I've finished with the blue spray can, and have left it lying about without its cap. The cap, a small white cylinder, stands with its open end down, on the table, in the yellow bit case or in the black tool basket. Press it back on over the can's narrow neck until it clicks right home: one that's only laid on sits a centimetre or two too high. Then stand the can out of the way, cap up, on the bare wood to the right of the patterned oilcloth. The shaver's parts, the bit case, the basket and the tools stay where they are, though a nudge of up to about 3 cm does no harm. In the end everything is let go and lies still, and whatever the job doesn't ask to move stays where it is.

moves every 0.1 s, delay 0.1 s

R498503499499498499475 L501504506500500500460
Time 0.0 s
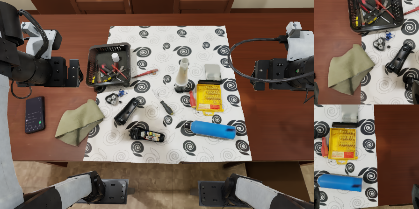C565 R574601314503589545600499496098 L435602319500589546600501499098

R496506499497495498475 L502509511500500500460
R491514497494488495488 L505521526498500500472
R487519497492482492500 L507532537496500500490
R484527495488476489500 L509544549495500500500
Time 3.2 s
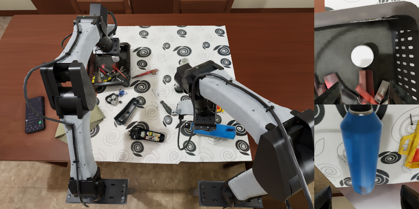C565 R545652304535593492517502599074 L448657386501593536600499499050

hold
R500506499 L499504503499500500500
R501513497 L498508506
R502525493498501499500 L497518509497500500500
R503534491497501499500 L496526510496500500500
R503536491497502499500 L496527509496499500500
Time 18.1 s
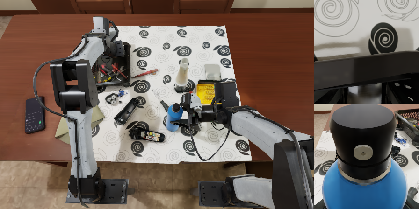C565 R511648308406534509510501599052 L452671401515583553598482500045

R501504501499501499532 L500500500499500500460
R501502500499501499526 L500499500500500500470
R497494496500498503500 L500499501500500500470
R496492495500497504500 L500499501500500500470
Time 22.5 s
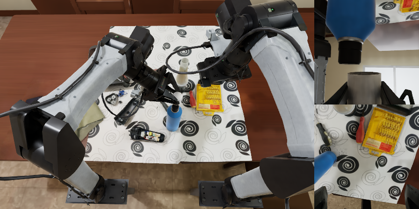C565 R543615322496598518597500523083 L516622311577558473530504595031

L500486491501500495490
L500487491501500495490
L500488493501500496490
L500493496
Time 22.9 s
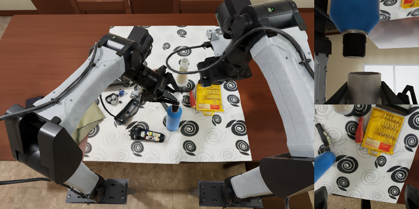C565 R543615322496598518597500522083 L516619309579556474530502595031

L500498498
hold
hold
hold
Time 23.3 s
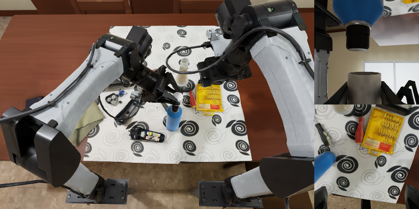C565 R543615322496598518597500522083 L516619308579555474530502595031

hold
L499502499
L499504497
L498507496
L498508495
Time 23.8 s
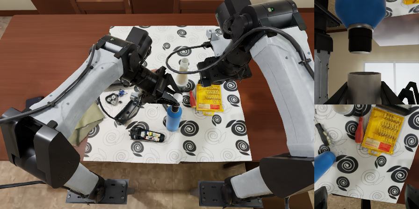C565 R543615322496598518597500522083 L515619308579555474530502595031

L499510496
L500510498
L500511499
L500511500
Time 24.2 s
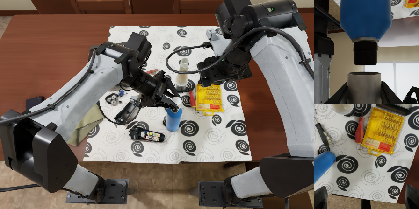C565 R543615322496598518597500522083 L515623307580555474530502595031

L500511500
L500512500
L500510500
L501508500
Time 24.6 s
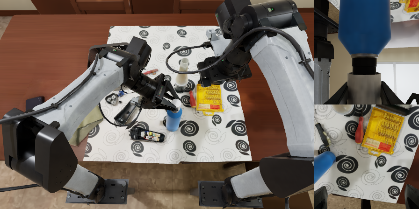C565 R543615322496598518597500522083 L515626307580555474530502595031

L501505501
L500505500
L500505500
L500505500
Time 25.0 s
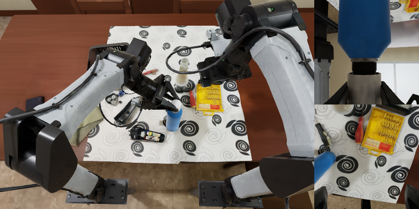C565 R543615322496598517597500522083 L515627307580554474530501595031

L500504500
L500504500
L499504500
L499504501
L499504501
L499504501
L499504501
L499504501
L499503501
L500503501
L500503501
L500503500
L500503500
L500503500
L500503500
L500502501
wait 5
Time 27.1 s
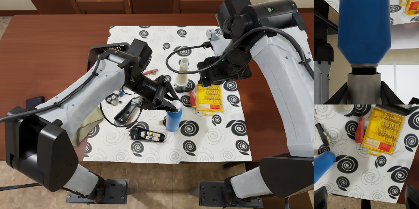C565 R543615322496598517597500522083 L515628307579555474530502595031

hold
R500500500500500500472 L500498499500500499524
R500500500500500500472 L500497499500500499524
R500500500500500500486 L500497499500500499520
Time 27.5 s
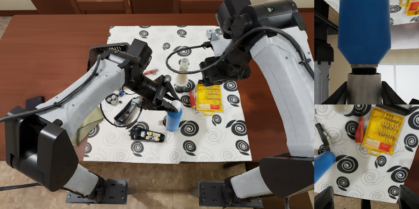C565 R543615322496598517597500522056 L515629307579556474530502595053

L501495499
L500493499
L498492500
R497500499500498500500 L491487502
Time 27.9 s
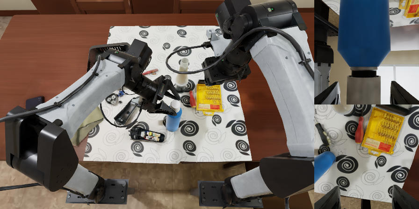C565 R543615322496598517597500522056 L515629307579556474530502595053

R494500498500497500500 L485481506501500497500
R482501492500492500500 L475471515504499496500
R472501487500488499500 L466464523507499494500
R458502477500482499500 L457465531509495493500
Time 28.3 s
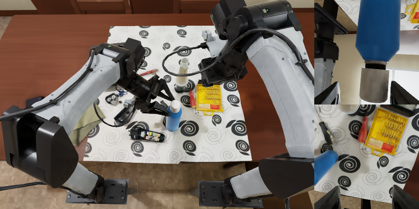C565 R537615321495598517596500530056 L506624307577557471527512596053

R451503470499479499500 L452469537511492493500
R453503466499479499500 L453477537511488494500
R460502466499481500500 L456483536511486495500
R475502473500487500500 L468487527508489495500
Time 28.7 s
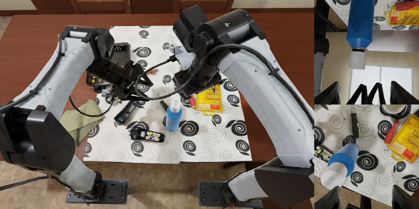C565 R521616313492599514586500550056 L492620317581557483515508599053

R485500479500491500500 L477487520507492496500
R495499487500496500500 L489488513506496496500
R500499492 L495487509505498496500
R504499495 L498488507505499496500
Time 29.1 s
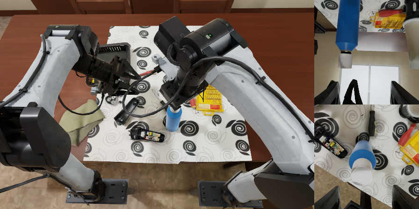C565 R514616308491599513581500559056 L485620321582557491507506600053

R504499495 L498488506505499496500
R504499495 L498488506505499496500
R504499495 L498488506505499496500
R504499495 L500489504504500497500
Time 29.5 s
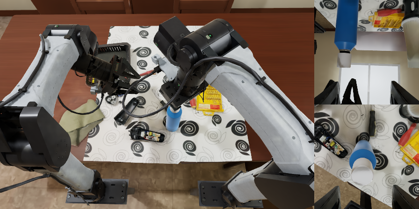C565 R514616308491599513580500559056 L484619322582556493506504600053

R503499497 L501492502503500498500
R501500498 L501496501
L500498500
hold
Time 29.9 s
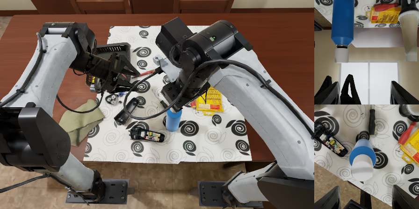C565 R515616307490599513580500559056 L484617323584554494506502600053

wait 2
R500505498499499499500
R500510496498499498500
R499518495497498498500
R498523496498498498500
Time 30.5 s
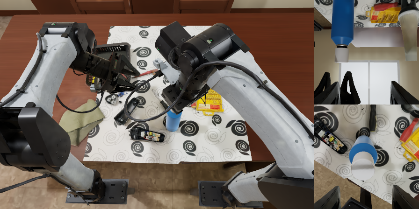C565 R516619305493599509580500560056 L484617323584554494506502600053

R496522500
R495518503
R493512508503500502500
R492509511505500504500
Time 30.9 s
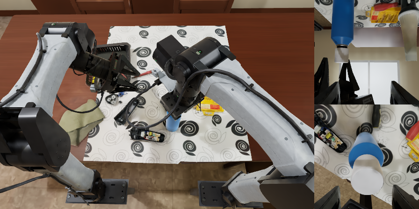C565 R515626305494600508579500561056 L484617323584554494506502600053

R492505510505500504500
R494502508504500503500
R496500506503500502500
R497499505
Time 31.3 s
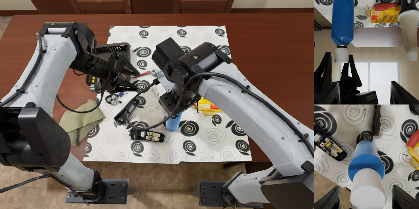C565 R513628307491599511579500561056 L484617323584554494506501600053

R497499504
R497498504
R497499504
R497499504
R498499503
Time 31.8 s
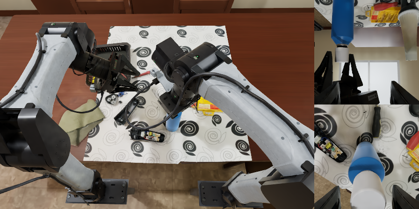C565 R513628307491599512579500561056 L484617323584554494506501600053

hold
hold
hold
R500499500500500500460
R500499500500500500460
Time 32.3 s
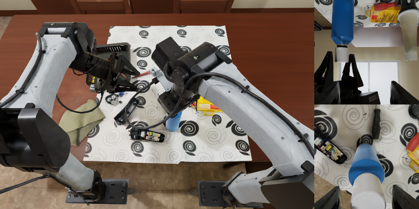C565 R512628308490599513579500561046 L484617323584554494506501600053

R500499500500500500465
R500499500500500500470
R500499500500500500470
R500499500500500500470
